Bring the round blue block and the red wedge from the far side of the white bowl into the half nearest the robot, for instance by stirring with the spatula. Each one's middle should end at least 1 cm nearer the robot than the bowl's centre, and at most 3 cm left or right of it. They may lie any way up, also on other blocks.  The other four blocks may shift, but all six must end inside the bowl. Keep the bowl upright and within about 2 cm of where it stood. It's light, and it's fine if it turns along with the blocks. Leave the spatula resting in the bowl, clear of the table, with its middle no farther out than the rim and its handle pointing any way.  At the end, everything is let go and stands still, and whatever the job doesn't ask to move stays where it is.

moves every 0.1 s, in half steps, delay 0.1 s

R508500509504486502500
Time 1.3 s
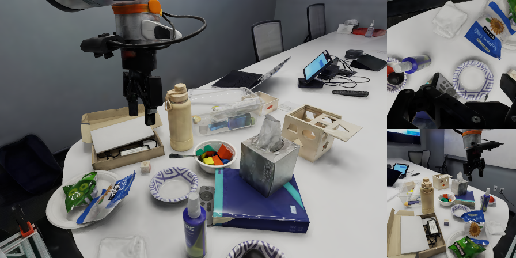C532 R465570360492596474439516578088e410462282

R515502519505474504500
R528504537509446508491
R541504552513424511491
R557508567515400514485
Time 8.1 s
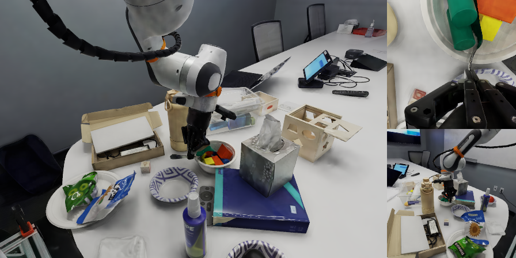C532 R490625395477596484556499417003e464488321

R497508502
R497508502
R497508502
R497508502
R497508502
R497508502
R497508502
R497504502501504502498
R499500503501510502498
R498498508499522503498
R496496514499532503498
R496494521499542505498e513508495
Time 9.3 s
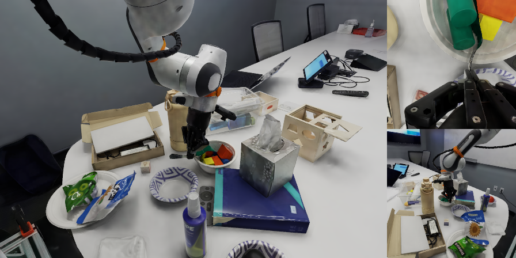C532 R489625396476596485552499414003e464488321

R495492528499546505498e512508498
R497490532498550508498
R499490535498552508498
R500488537499552505498
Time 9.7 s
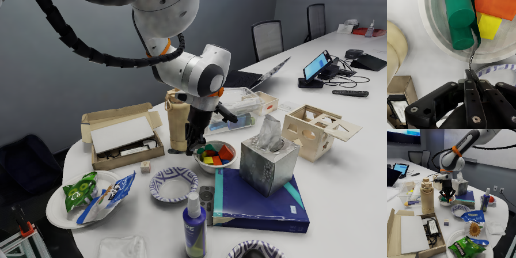C532 R489625400471595489532499405002e466490321

R503486537500552504498
R505486536499550503498
R506488538500552500498
R507490537502552499498
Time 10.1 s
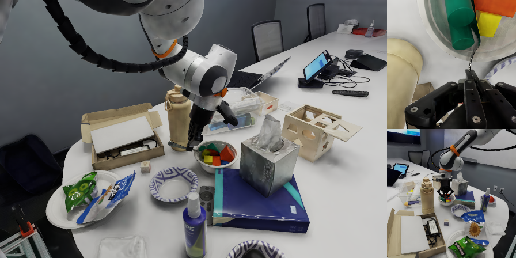C532 R489624406467594496508499400002e467492322

R509490536501552497498
R512490533501548497498
R514492529501542497498
R513492523500534496498
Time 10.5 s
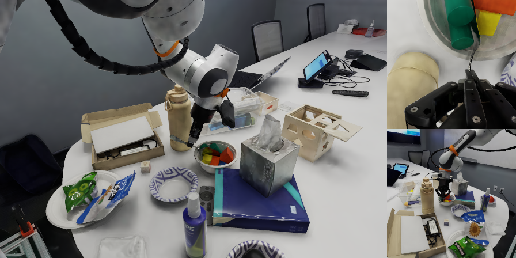C532 R489624412466594504484499401002e468492322

R515492519500526496498
R516492516500524496498
R516492516501522497498
R516492516502516496498
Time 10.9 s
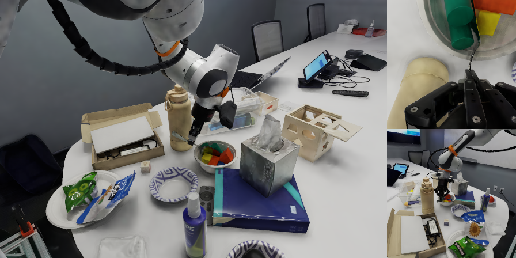C532 R490624415467594508472498404002e468493323

R518492515502510496498
R516492512501506495498
R515492510501504495498
R513492506501504495498
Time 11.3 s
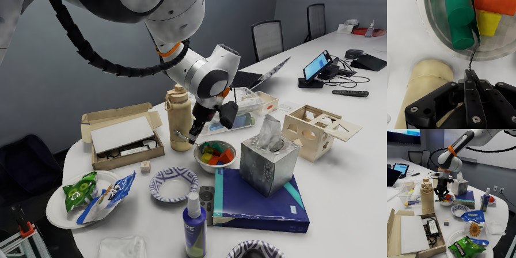C532 R491624416467594509467497405002e468494324

R512490505
R512490505
R511490503
R511490503
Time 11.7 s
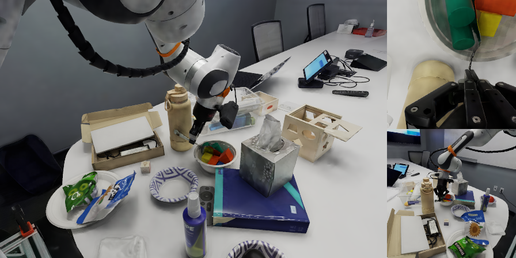C532 R491625417467594509467497406002e468494324

R507488501
R503488498
R501488495
R499490494
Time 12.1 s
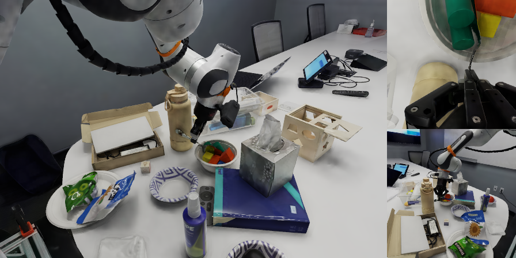C532 R493624418469595510465499406002e467494325

R496494493
R493498492
R493502492
R494504494
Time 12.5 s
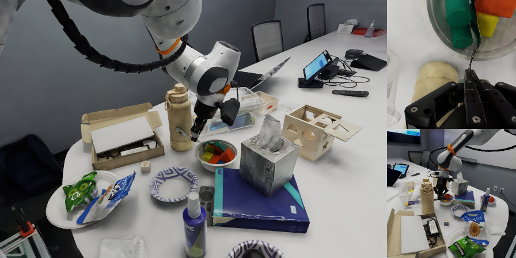C532 R493623418470595510465499406002e466493325

R495504496
R498504497
R498504497
R499504498
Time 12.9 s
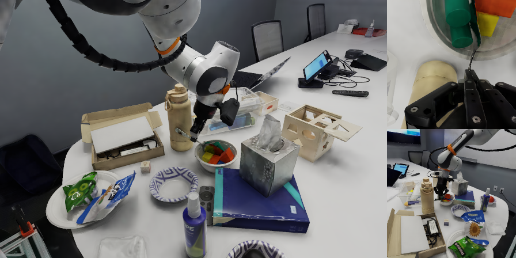C532 R492623417470595510466499406002e466492324

R499504498
hold
R499500498500500504498
R502500499500500509498
R508490498504500519498
R514480497504500528498
R521472497505506534498
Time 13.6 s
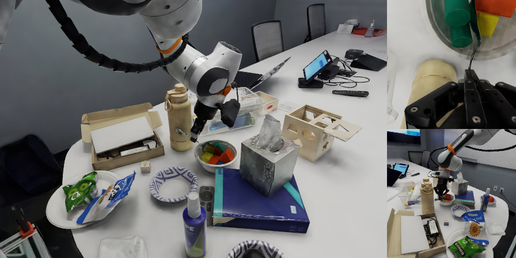C532 R492622416466594511466499406002e467493324

R532468503507510537498
R535470510508518534498
R536474511508526530498
R534480515507532524498
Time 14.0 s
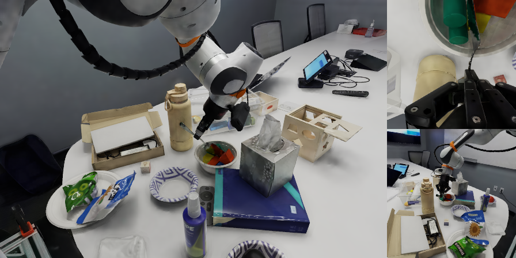C532 R496618415454587517460497408002e471494320

R530484517504536519498
R526490522502540512498
R526494525500546509498
R524500526497548502498
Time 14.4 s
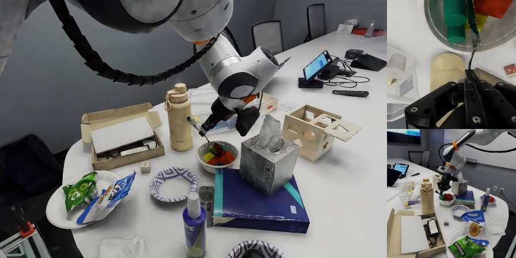C532 R500616417451583528445496416002e473495317

R522500522495548499498
R518500520492546493498
R516498516488542491498
R510498513489530493498
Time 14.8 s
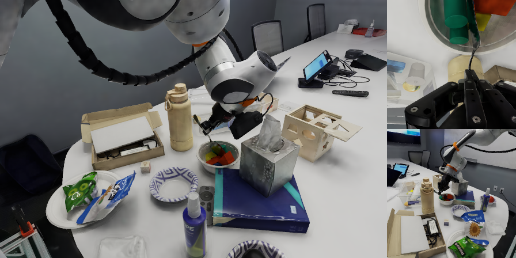C532 R504617420459583538428496431002e473494317

R505498513489524493498
R505500513490520494498
R507500512492518493498
R505500513493514495498
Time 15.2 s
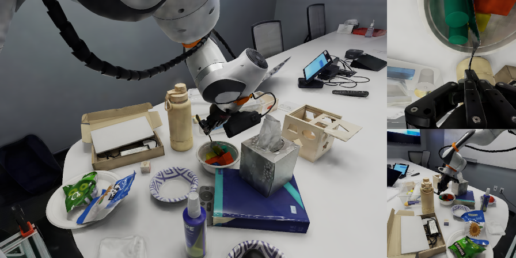C532 R505618422467586539420497440002e470493319

R503502514494510497498
R504500511495506499498
R503500510
R503498510
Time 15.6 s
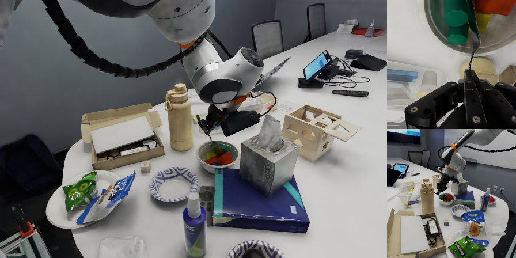C532 R505618423469587538419497442002e470492320

R503498510
R503498510
R503498510
R503498510
R504498507
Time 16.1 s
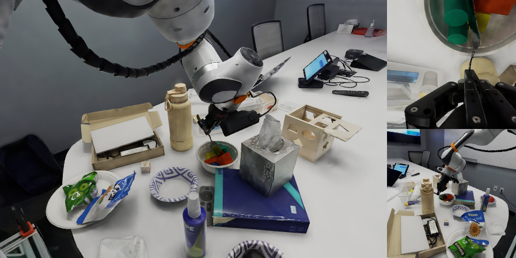C532 R505618423470587538418496443002e469492320

R506498506
R506500503
R505500501
R504500502
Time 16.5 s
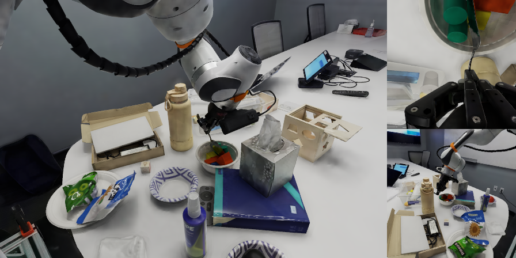C532 R505618424470588537417496444002e469492321

hold
hold
hold
hold
hold
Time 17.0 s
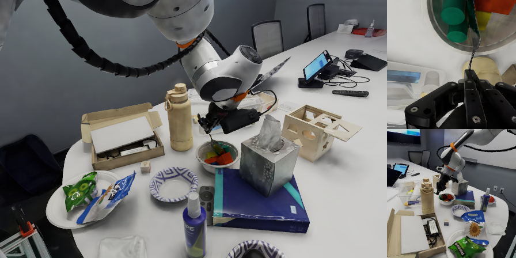C532 R505618424470588537417496444002e469493321

hold
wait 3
R500500500502506499498
R502500499499514498498
R506502503498528497498
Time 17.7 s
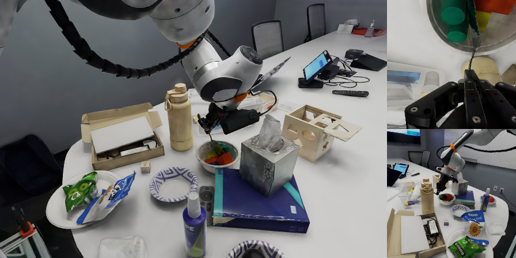C532 R505618424470588537417496444002e469493321

R510504506495540496498
R513506506493550492498
R515506505491554492498
R518506503489558493498
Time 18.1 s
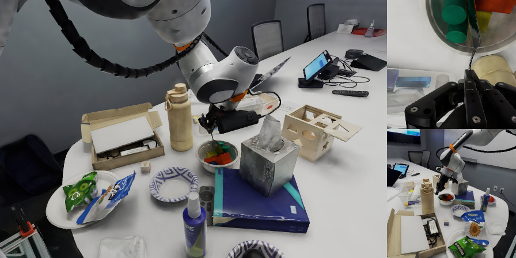C532 R508619426478589540409496458002e468493323

R521504500489560493498
R525502495487560494498
R528504493487562494498
R529504490486562496498
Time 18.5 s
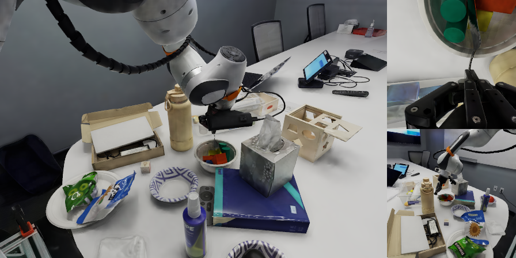C532 R512622429492592538401497488002e463493329

R532504491486560496498
R533504490488558495498
R537506493489556497498
R529504495494542497498
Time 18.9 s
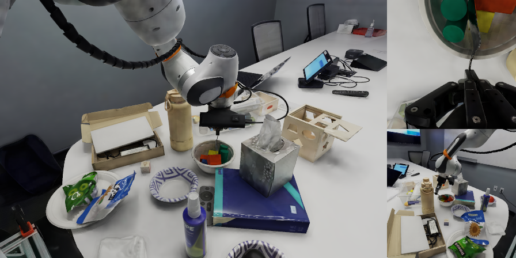C532 R516623428501595532401497513002e457494334

R528506496495536496498
R528508496496530498498
R528510493496528498498
R527510494496524498498
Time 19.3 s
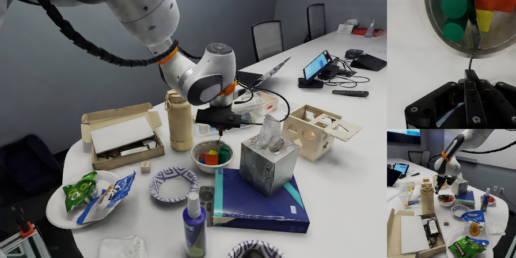C532 R519623427507596529404498529002e454494337

R526510492497522499498
R521510493497518499498
R520512491497512499498
R518512492497508499498
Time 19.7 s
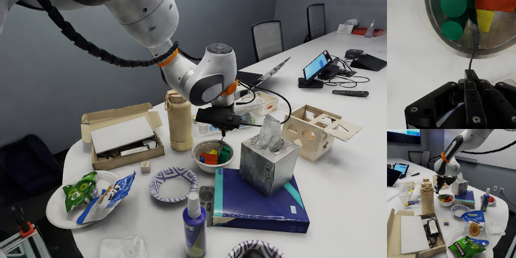C532 R522624427510596527407499537002e453495338

R514512492499506498498
R514512492
R511510491
R511510491
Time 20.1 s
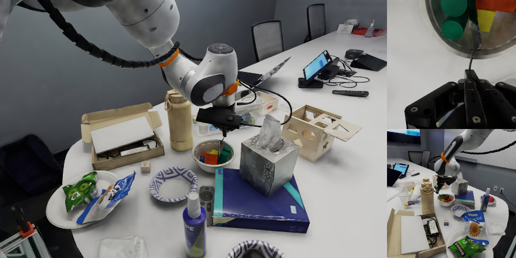C532 R523624426510596526408499539002e453496339

R511510491
R509510492
R510510494
R507508496
R506506499
R504504500
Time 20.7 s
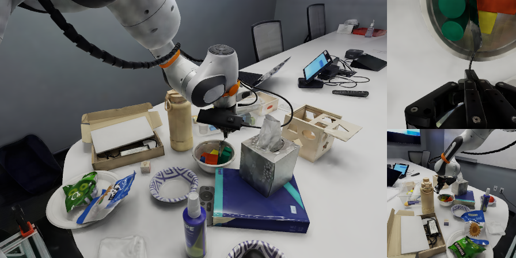C532 R524625426510596526408499540002e453496339

R502504499
hold
hold
hold
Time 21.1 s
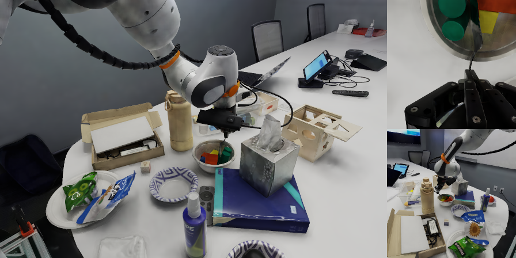C532 R524625426511596526408500540002e453497339

hold
hold
hold
hold
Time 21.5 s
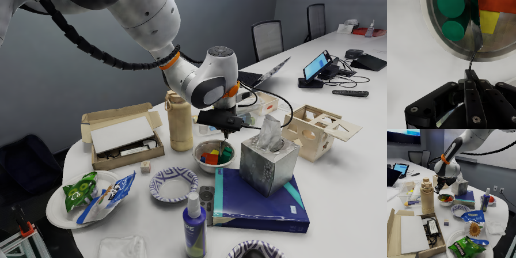C532 R524626426511596526408500540002e453497339

R498494501
R497494502
R497494502
R498494501499506503498
R498494501499512503498
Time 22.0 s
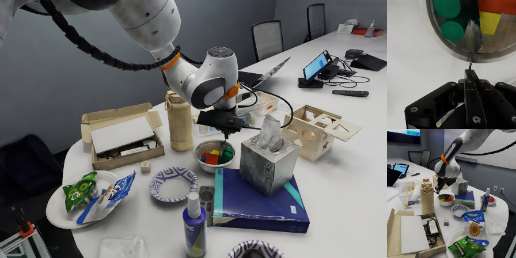C532 R525626425512596526409500540002e453497340

R502496496499522503498
R506496494499530503498
R508496493501532502498
R508496493501528502498
